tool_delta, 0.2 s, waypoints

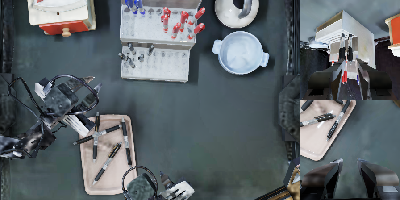R 26 757 -185, -15 88 44, 79 -16 59, 26. L -126 689 55, 59 51 63, -73 0 69, 16. Camera 852, 1 100 2, 100 -1 0

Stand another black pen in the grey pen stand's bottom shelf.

R511494500500496514501 L499493499501500501499
